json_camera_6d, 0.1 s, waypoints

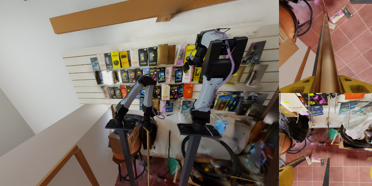R 415 -165 617, 12 62 77, 99 0 -15, 82. L 79 356 746, 8 92 37, 65 23 -72, 22. Camera 672, -7 -93 -36
{"right": {"position": [0.415, -0.165, 0.617], "rotation": [0.092, -0.782, 0.616, 0.988, -0.005, -0.153], "gripper": 0.082}, "left": {"position": [0.079, 0.356, 0.746], "rotation": [0.753, -0.300, 0.586, 0.654, 0.233, -0.720], "gripper": 0.022}}

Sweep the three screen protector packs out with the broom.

{"right": {"position": [0.414, -0.164, 0.617], "rotation": [0.089, -0.780, 0.619, 0.989, -0.004, -0.146], "gripper": 0.083}, "left": {"position": [0.079, 0.355, 0.748], "rotation": [0.753, -0.299, 0.586, 0.654, 0.245, -0.716], "gripper": 0.000}}
